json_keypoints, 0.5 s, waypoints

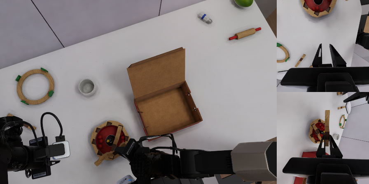R 200 103 118, 46 61 -64, 65 26 71, 13. L 251 285 111, -10 -26 -96, -99 15 6, 24. Camera 171 51 843, 24 -9 -97, -36 -93 0
{"right": {"points": [145.1, 29.8, 195.8, 189.2, 99.0, 106.7, 210.8, 107.6, 130.2]}, "left": {"points": [263.0, 316.7, 226.0, 229.9, 288.4, 112.1, 272.8, 281.9, 109.6]}}

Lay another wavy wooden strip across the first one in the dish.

{"right": {"points": [177.8, 36.3, 193.6, 214.8, 97.0, 96.4, 233.3, 92.9, 103.0]}, "left": {"points": [320.8, 387.9, 190.4, 297.1, 403.8, 71.8, 334.2, 380.7, 69.3]}}
